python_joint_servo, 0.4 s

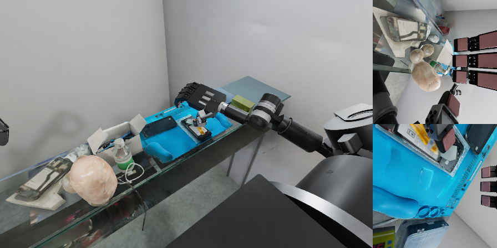R joints 132 -33 -120 -103 34 20 10, 626 -457 53, 40 71 -58, 87 -49 0, 100, tips -31 88 164, 22 193 214, 18 219 189, 19 239 159. L joints 7 52 146 82 23 25 41, 588 174 282, -59 -78 19, -74 62 26, 40, tips -21 -99 156, -32 -139 155, -37 -159 131, -36 -177 103. Torso joints 166. Base. Head -36 41. Camera 96 -37 595, 61 -43 -66, -58 -82 0
right.servo_j([2.296, -0.581, -2.086, -1.799, 0.587, 0.349, 0.171])
right.gripper.move(0.100)
right.move_thumb(-0.031, 0.088, 0.164)
right.move_index(0.022, 0.193, 0.214)
right.move_middle(0.018, 0.219, 0.189)
right.move_ring(0.019, 0.239, 0.159)
left.servo_j([0.123, 0.903, 2.542, 1.427, 0.398, 0.445, 0.712])
left.gripper.move(0.040)
left.move_thumb(-0.021, -0.099, 0.156)
left.move_index(-0.032, -0.139, 0.155)
left.move_middle(-0.037, -0.159, 0.131)
left.move_ring(-0.036, -0.177, 0.103)
torso.move(0.166)
base.move(0.000, 0.000, 0.000)
head.move(-0.631, 0.722)

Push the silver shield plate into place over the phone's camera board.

right.servo_j([2.266, -0.622, -2.054, -1.779, 0.518, 0.326, 0.170])
right.move_index(0.022, 0.194, 0.214)
right.move_middle(0.019, 0.219, 0.189)
left.gripper.move(0.039)
left.move_thumb(-0.020, -0.099, 0.156)
left.move_middle(-0.037, -0.160, 0.131)
head.move(-0.632, 0.722)
